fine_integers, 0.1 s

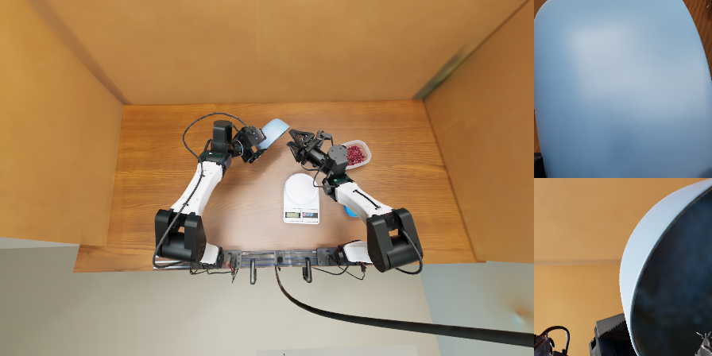R 413 -53 240, 70 71 -6, -7 -2 -100, 70. L 424 66 200, 49 -70 -52, -86 -48 -17, 74. Camera 36 43 898, 33 0 -95, -2 -100 -1
41296,-5309,24012,-15288,6542,-5624,6963,42355,6592,20029,20574,-13497,12812,7377

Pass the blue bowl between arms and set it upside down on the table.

41081,-5693,25143,-15112,6356,-5810,6964,41225,10652,18803,22139,-15465,13721,6788
